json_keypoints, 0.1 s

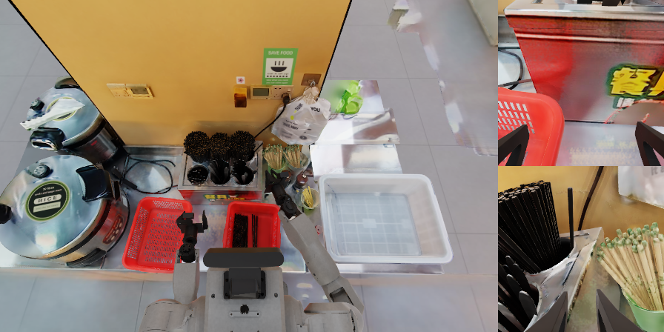R 605 -103 254, 93 33 -16, 27 -91 -33, 24. L 438 251 164, 92 2 -38, 2 -100 1, 89. Camera 62 -15 1444, 44 0 -90, -1 -100 -1
{"right": {"points": [493.4, -142.6, 273.4, 599.2, -83.2, 261.1, 610.8, -122.7, 246.9]}, "left": {"points": [327.4, 249.0, 209.8, 439.4, 196.8, 164.0, 437.0, 305.6, 163.4]}}

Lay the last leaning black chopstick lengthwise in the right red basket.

{"right": {"points": [527.5, -141.5, 280.5, 633.2, -80.6, 277.8, 646.3, -120.1, 262.7]}, "left": {"points": [328.4, 247.0, 210.7, 440.3, 194.8, 164.9, 437.9, 303.5, 164.3]}}
